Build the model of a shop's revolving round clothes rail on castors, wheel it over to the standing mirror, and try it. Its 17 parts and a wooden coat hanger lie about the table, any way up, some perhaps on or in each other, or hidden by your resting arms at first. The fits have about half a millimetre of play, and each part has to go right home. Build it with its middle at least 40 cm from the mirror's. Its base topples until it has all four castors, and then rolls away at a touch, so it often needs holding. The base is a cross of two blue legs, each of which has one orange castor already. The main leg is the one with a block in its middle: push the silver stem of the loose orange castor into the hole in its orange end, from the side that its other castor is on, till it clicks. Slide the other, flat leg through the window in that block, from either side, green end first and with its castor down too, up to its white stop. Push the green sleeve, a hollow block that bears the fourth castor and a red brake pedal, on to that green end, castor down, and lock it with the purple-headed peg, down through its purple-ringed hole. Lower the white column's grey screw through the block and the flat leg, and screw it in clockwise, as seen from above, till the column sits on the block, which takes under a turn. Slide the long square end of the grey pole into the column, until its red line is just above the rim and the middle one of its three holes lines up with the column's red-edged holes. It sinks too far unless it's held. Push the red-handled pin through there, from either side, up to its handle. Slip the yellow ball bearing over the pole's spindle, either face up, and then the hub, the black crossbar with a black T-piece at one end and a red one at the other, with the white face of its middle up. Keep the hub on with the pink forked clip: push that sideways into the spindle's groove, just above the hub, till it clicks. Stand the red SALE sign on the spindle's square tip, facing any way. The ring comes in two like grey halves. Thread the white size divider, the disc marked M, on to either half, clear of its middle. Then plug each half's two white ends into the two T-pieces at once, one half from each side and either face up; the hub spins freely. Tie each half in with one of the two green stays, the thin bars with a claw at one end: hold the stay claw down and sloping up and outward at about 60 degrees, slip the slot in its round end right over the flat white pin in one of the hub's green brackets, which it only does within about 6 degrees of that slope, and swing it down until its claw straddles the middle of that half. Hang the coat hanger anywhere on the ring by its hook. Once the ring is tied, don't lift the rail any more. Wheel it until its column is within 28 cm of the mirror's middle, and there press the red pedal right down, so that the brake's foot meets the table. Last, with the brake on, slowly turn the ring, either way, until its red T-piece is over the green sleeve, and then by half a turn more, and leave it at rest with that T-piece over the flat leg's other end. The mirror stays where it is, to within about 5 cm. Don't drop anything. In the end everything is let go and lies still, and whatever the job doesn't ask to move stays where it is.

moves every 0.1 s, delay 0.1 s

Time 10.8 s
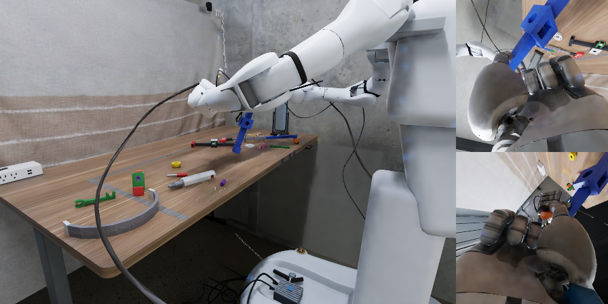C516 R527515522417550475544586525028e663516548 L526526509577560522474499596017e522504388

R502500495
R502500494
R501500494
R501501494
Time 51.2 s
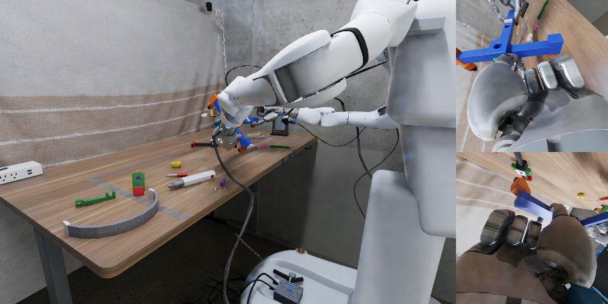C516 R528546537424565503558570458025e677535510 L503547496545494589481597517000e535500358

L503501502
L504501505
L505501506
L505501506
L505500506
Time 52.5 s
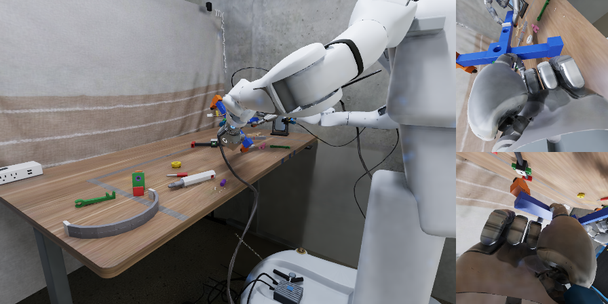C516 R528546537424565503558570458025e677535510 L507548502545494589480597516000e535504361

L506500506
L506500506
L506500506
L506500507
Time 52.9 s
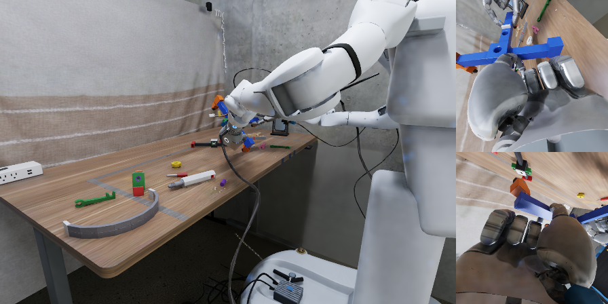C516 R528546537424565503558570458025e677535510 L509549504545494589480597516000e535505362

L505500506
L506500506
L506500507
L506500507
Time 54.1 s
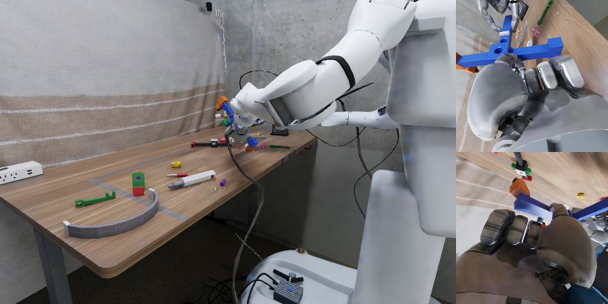C516 R528546537424565503558570458025e677535510 L514550510544494589480597516000e536510367

L506500506
L506500507
L506500507
L505500506
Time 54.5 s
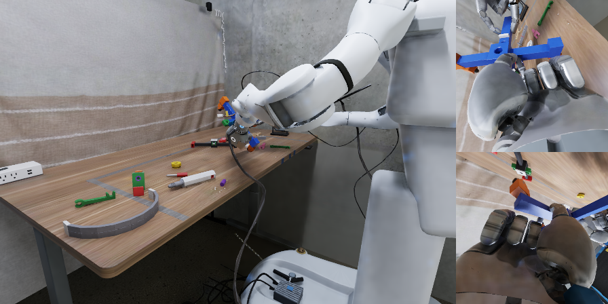C516 R528546537424565503558570458025e677535510 L515550512545494589480597516000e536512368

L505500506
L505501506
L505501506
L505501506
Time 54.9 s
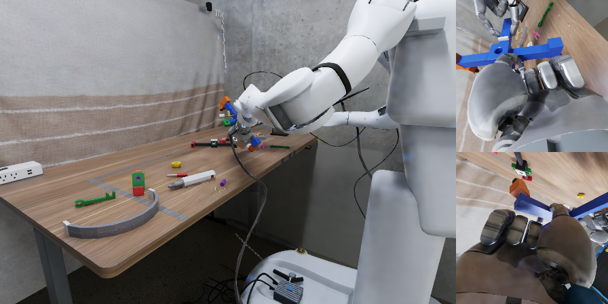C516 R528546537424565503558570458025e677535510 L517550514545494589480597516000e536513370

L506501506
L505501506
L505501506
L506501506
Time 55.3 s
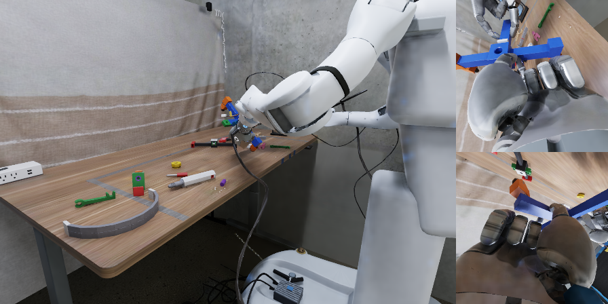C516 R528546537424565503558570458025e677535510 L518550516545494589480597516000e536514371

L506501506
L506501506
L506501507
L505501506
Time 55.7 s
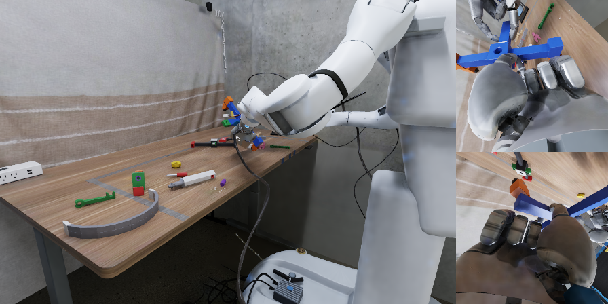C516 R528546537424565503558570458025e677535510 L520550518545494589480597516000e536516373

L503500503
L500500500
hold
hold
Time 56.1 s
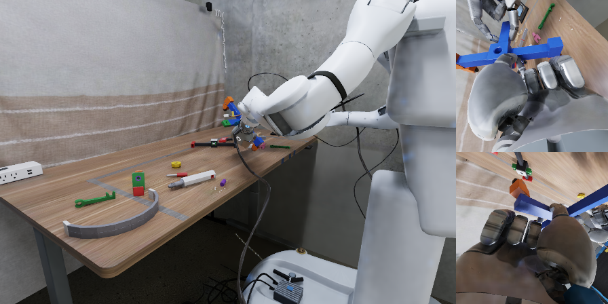C516 R528546537424565503558570458025e677535510 L520551519545494589480597516000e536516374

hold
hold
L495501489500500500514
L489501477500500500507
L484503470
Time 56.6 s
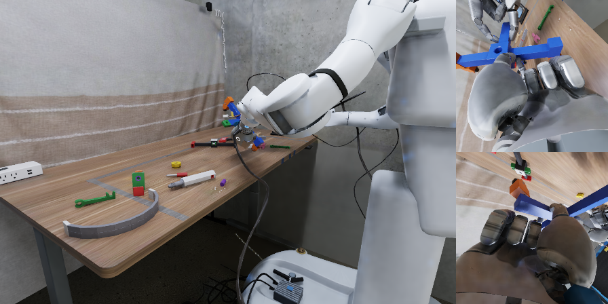C516 R528546536424565502558570458025e677535510 L520551516545493589481597517005e536514371

R500500503 L483502470
R499502502499502498490 L483500470499499502506
R497503501498502497490 L481497470498499503506
R491507496494502493490 L477491469496500507509
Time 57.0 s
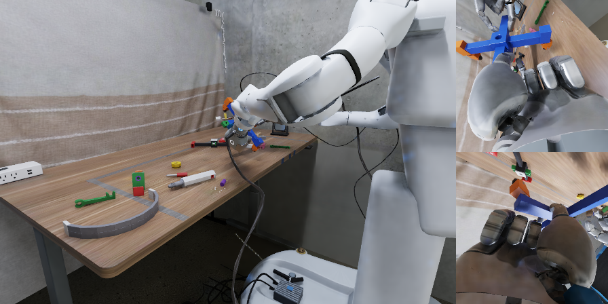C516 R527547537425566503559568457025e676535510 L513551504545495589479597516007e536506362

R485512493491502489490 L472487468494500510508
R477516489486503485490 L466483465492501514511
R471519487482504481490 L463481463491501517509
R466519484480505479490 L457483460489501520511e503465483
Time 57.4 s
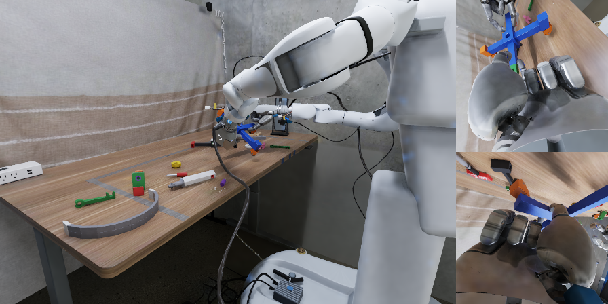C516 R522555534441580493569546444025e669538508 L502547491545510588465593507020e535494354

R463518483480505478490 L456487458488501520508e506468485
R466517485483504482490 L455492456489501520510
R471515489487503487490 L454497454488501521508
R482517495492502491490 L455503454487501520510
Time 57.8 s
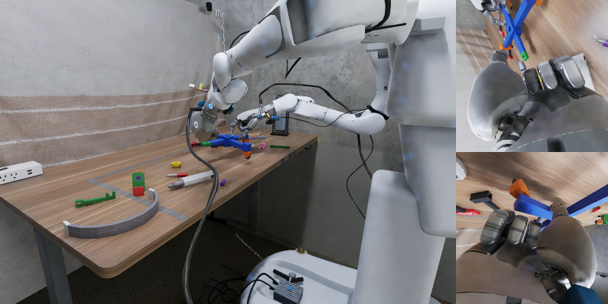C516 R509566527467590472573505432025e647542507 L481542471539541583436576493035e538480348

R489518497496501495490 L457507455488501519508
R495511499 L457512454489500519510
R499505500 L458516454489500519507e512507492
L460521455488500518508e510512494
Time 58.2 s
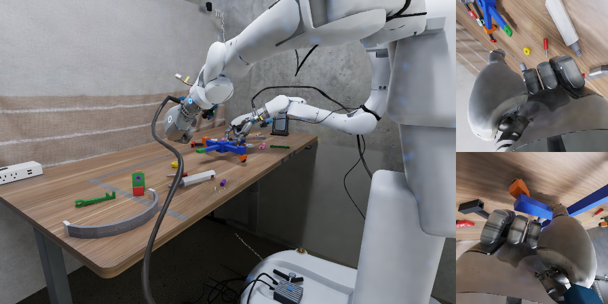C516 R507571527471590469573500431025e641542507 L465544456527561574418555484046e541478345

L460523456489500517506
L462525459490501517500
L464530459489500516500e506524499
L467533462490500514500e508534501
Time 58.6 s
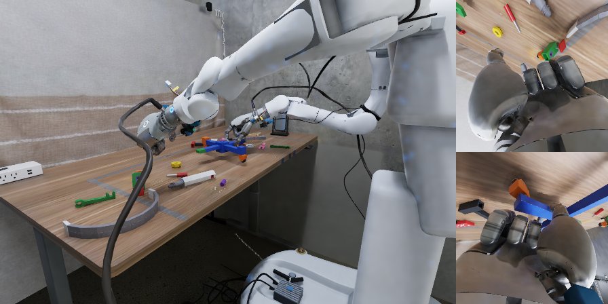C516 R507571527471591469573500431025e641542507 L448553439509578562406527479052e544482344

L470531468493500512500
L472530472494500512500
L474531474494500511500
L486520485497500505500e504523507
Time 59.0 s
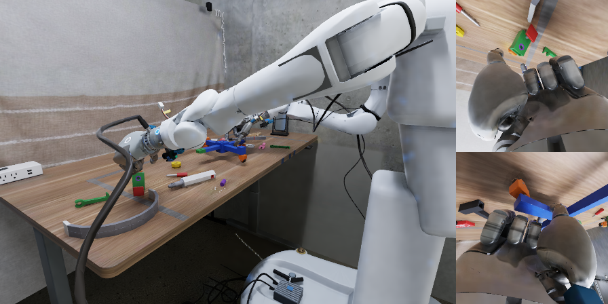C516 R507571527471590469572499431025e641542507 L436565426493585553403506478052e546493346

L496507495e504512503
L498497500
L498498499
hold
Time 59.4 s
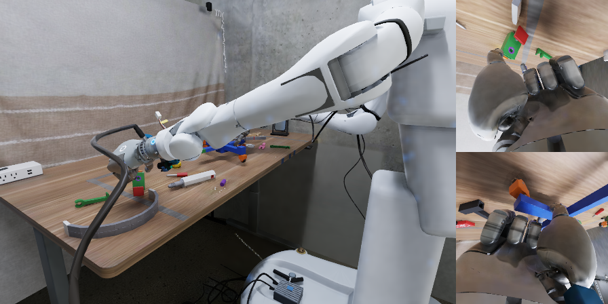C516 R507571527471590469572499431025e641542507 L434568424491585552403504478052e547499347

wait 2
L499508506499498503500
L499515511499496505500
L503515512500498503500
L502512510500499501500
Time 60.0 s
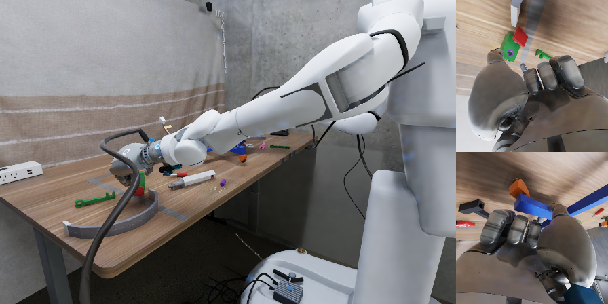C516 R507571527471590469572499431025e641542507 L433572426486585550403499475052e547503349

L498509507500498502500
L499510506
L500509504
L498506503
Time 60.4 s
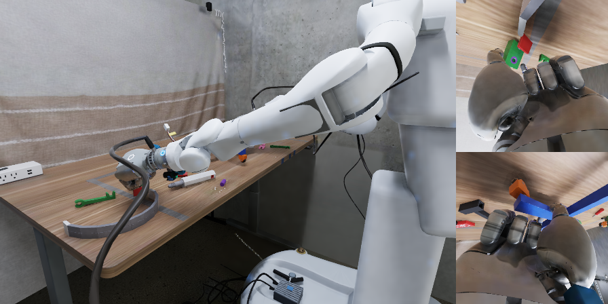C516 R507571527471590469572499431025e641542507 L433576428484585550404497473052e547507352

L498505504
L499506505
L499507505
L499505504
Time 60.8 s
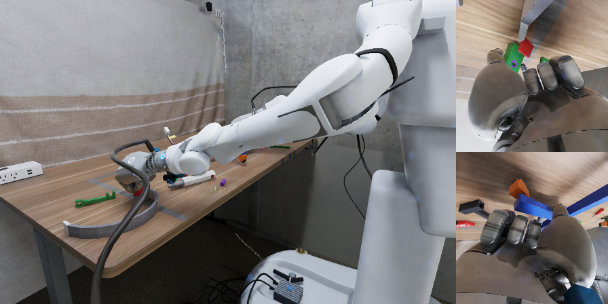C516 R507571527471590469572499431025e641542507 L433578430483585550404497473052e547509354

L499502502
hold
L500500500500500501460
L501501500500500501460
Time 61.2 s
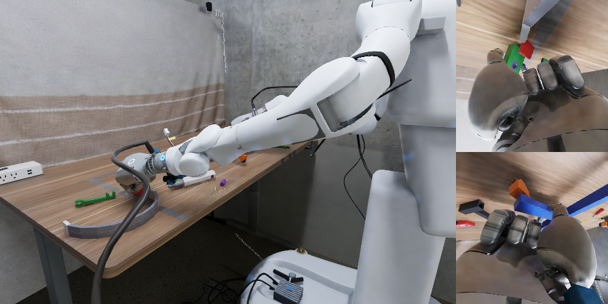C516 R507571527471591469572499431025e641542507 L432579430483585550404497473042e547510354

L501502500500500500472
L501502500500500500472
L501501500500500500472
hold
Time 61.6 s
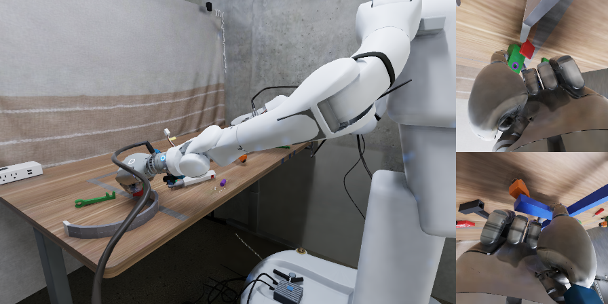C516 R507571527471591469572499431025e641542507 L432579431483585550404496473032e547509354

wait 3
L502487503498501500490
L503472505496502501490
L505460514491507504490
L509457521486510505490
L515459532480514506490
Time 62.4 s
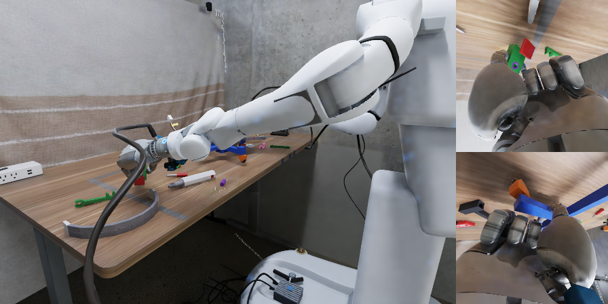C516 R507571527471591469572499431025e641542507 L434569433484589542403492479032e544503351

L518461540476518507490
L521468545474519507490
L521474545473519507490e480495516
L522482546474520507490e480504522
